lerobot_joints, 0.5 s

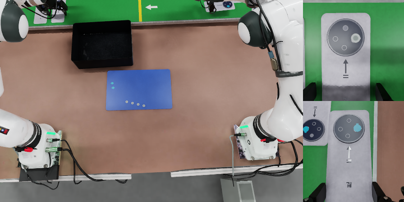R joints 31 45 -18 -81 -8 121 107, 696 -372 101, 3 -34 -94, -99 -10 1, 74. L joints -24 41 23 -98 -23 142 11, 707 505 54, 13 1 -99, 2 -100 0, 90. Camera -158 -8 1029, 31 -1 -95, -4 -100 0
{"right_j1.pos": 31.3, "right_j2.pos": 45.3, "right_j3.pos": -18.1, "right_j4.pos": -80.8, "right_j5.pos": -7.8, "right_j6.pos": 121.3, "right_j7.pos": 107.5, "right_grip.pos": 82, "left_j1.pos": -23.5, "left_j2.pos": 41.2, "left_j3.pos": 22.9, "left_j4.pos": -97.7, "left_j5.pos": -23.3, "left_j6.pos": 142.3, "left_j7.pos": 10.7, "left_grip.pos": 100}

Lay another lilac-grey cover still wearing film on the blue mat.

{"right_j1.pos": 35.7, "right_j2.pos": 32.0, "right_j3.pos": -16.1, "right_j4.pos": -103.3, "right_j5.pos": -16.0, "right_j6.pos": 136.4, "right_j7.pos": 97.4, "right_grip.pos": 67, "left_j1.pos": -25.7, "left_j2.pos": 36.2, "left_j3.pos": 25.3, "left_j4.pos": -99.1, "left_j5.pos": -21.3, "left_j6.pos": 138.8, "left_j7.pos": 9.2, "left_grip.pos": 100}
